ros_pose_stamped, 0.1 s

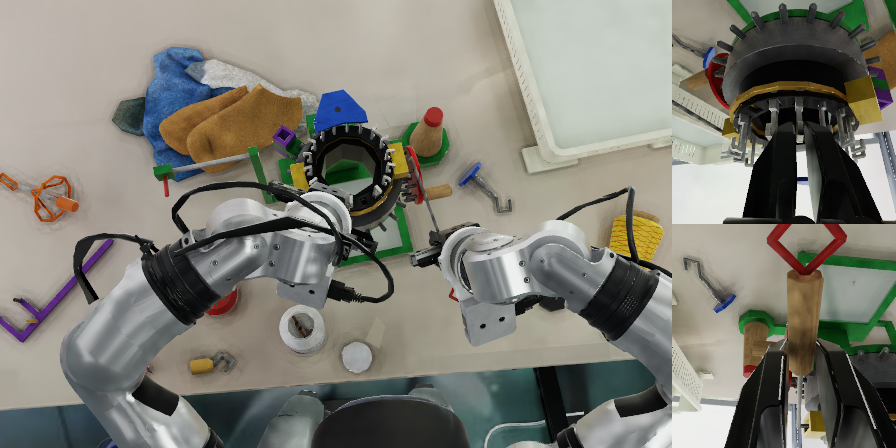R 259 -88 187, 33 11 -94, -30 95 0, 13. L 305 32 230, 50 -18 -85, 34 94 0, 6. Camera 90 39 927, 26 -1 -96, -4 -100 0
right_pose: {position: {x: 0.2592, y: -0.0882, z: 0.1869}, orientation: {x: -0.150, y: 0.973, z: 0.027, w: 0.176}}
right_gripper: {position: 0.0135}
left_pose: {position: {x: 0.3055, y: 0.0323, z: 0.2300}, orientation: {x: 0.168, y: 0.946, z: -0.049, w: 0.273}}
left_gripper: {position: 0.0058}

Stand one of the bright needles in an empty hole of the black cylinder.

right_pose: {position: {x: 0.2576, y: -0.0887, z: 0.1852}, orientation: {x: -0.155, y: 0.973, z: 0.026, w: 0.170}}
right_gripper: {position: 0.0000}
left_pose: {position: {x: 0.3050, y: 0.0325, z: 0.2286}, orientation: {x: 0.167, y: 0.946, z: -0.049, w: 0.275}}
left_gripper: {position: 0.0181}
